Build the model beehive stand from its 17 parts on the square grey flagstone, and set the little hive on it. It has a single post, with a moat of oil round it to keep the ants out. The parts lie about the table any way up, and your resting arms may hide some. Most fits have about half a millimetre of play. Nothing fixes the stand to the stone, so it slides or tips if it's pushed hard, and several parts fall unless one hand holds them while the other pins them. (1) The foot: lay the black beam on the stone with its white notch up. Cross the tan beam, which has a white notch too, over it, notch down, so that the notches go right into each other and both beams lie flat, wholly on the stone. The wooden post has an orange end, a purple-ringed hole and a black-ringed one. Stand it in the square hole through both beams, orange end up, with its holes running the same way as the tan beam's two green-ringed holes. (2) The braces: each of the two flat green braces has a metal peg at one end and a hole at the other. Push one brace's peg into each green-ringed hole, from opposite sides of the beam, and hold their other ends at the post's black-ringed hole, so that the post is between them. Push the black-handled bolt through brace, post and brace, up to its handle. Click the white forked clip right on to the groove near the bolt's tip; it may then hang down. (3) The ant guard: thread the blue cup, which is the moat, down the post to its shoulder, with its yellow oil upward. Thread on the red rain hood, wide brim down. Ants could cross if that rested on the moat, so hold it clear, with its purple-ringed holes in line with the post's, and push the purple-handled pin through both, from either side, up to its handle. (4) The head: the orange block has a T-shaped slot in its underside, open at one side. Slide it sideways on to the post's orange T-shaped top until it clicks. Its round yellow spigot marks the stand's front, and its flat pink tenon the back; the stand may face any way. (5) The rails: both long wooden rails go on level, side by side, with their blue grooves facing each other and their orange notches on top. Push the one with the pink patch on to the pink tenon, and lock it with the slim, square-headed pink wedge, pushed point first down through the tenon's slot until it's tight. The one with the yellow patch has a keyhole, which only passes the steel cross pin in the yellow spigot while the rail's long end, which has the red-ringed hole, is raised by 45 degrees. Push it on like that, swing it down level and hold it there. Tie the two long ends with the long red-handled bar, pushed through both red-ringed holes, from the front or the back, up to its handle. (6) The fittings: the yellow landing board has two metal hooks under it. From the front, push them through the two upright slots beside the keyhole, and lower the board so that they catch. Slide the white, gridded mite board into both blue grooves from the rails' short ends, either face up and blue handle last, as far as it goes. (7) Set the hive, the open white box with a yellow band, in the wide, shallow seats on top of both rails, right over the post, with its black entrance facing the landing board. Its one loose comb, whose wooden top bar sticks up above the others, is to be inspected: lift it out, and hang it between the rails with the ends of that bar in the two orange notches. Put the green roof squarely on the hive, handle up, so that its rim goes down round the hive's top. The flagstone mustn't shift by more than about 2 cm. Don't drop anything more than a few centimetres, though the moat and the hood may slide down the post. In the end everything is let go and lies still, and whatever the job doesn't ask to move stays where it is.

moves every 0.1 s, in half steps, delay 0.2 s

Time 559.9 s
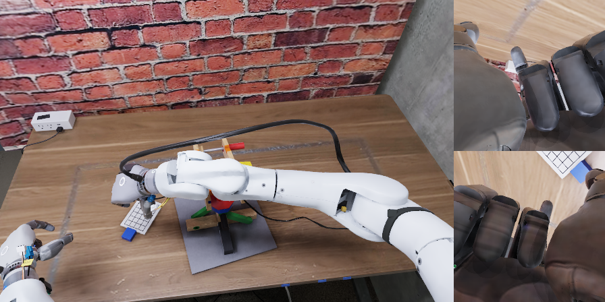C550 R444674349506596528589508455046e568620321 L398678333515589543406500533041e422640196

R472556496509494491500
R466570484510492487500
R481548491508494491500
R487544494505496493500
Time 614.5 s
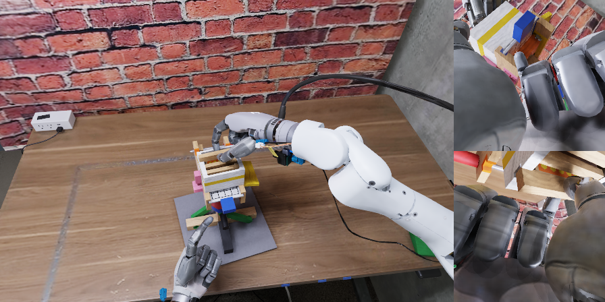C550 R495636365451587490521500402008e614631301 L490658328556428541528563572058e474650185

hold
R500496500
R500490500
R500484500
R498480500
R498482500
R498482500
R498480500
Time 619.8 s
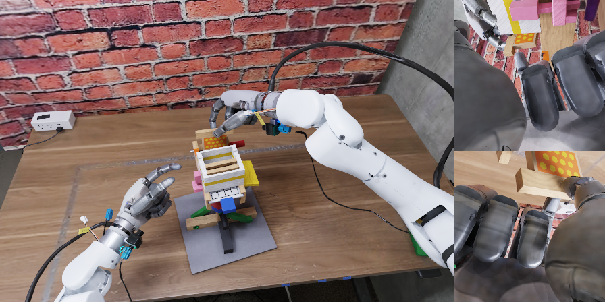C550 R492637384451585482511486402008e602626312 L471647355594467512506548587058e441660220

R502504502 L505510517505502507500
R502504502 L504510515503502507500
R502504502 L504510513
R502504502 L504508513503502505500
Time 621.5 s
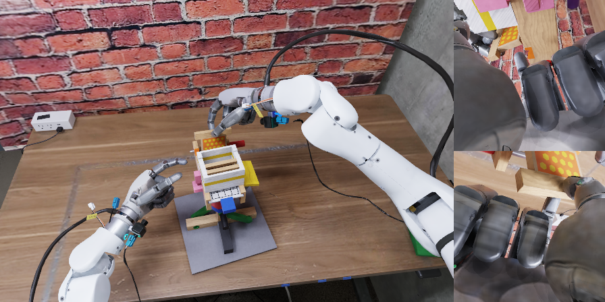C550 R491638385453583471514474404008e599623316 L473652362597475507504545589058e439660229

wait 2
R498504498
R498510498
R498512498
R500512498
R500510500
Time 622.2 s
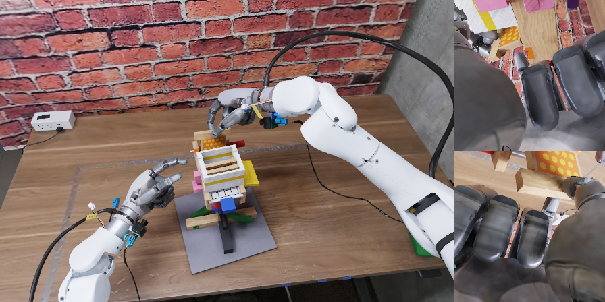C550 R491639385453583471514475404008e599623315 L473652362597475507504545589058e439660229

R500510500
R502514500
R500518500
R502520500
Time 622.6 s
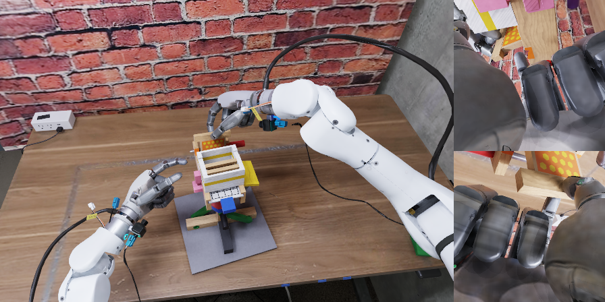C550 R491640384453583471514475404008e599624315 L473652362597475507504545589058e439660229

R502520500
R502516500
R502516500
R502518500
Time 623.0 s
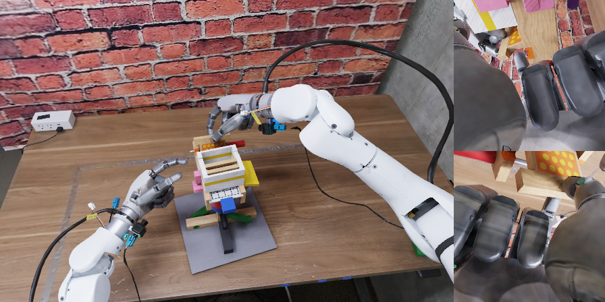C550 R491643384453583471515475404008e599625314 L473652362597475507504545589058e439660229

R502518500
R502518500
R502518500
R502516500
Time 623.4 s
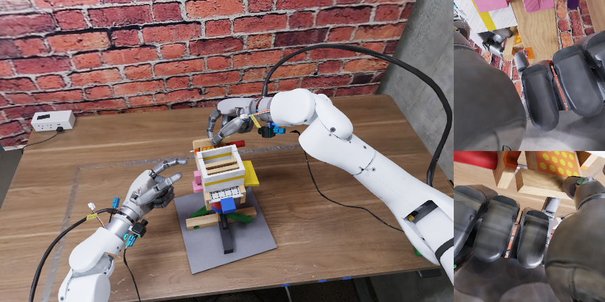C550 R491645384453583471515475404008e599627313 L473652362597475507504545589058e439660229

R502518500
R502518500
R502514500
R502512500
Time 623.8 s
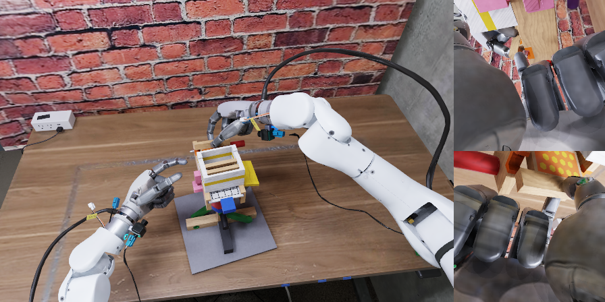C550 R490648384453583471515475404008e600627313 L473652362597475507504545589058e439660229

R502510500
R502512500
R502512500
R502512500
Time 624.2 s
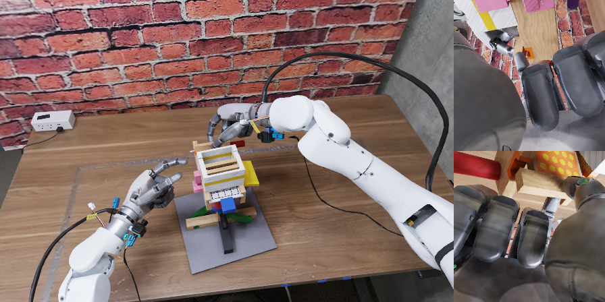C550 R490650384453583471515475404008e600628312 L473652362597475507504545589058e439660229

R502512500
R502510500
R502506500
R502504500
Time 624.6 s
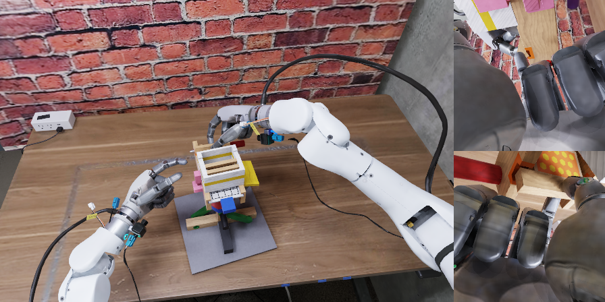C550 R490651384453583471515475404008e600629312 L473652362597475507504545589058e439660229

R502504500
R502504500
R502504500
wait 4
R500500500498498500519
R500500500498498500519
R500500500500500500513
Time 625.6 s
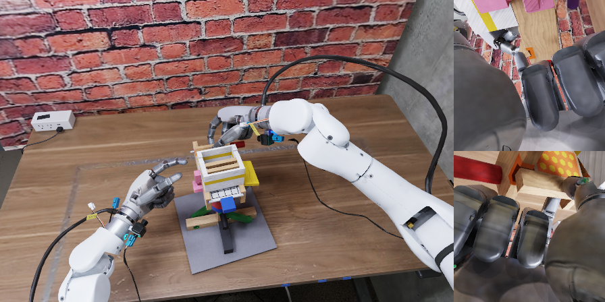C550 R491652384453583471515475404009e600629311 L473652362597475507504545589058e439660229

hold
R498496500
hold
hold
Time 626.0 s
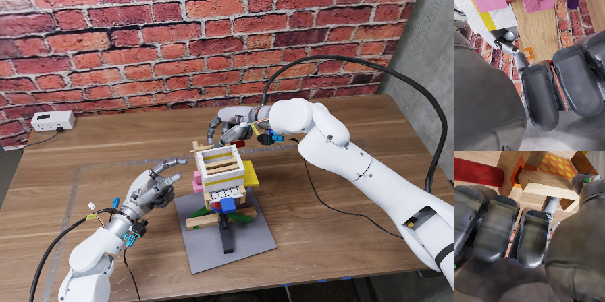C550 R491652384453583470515474405022e600629312 L473652362597475507504545589058e439660229

R501478504
R504460511
R505444517
R505442519
R502464511
R499482504
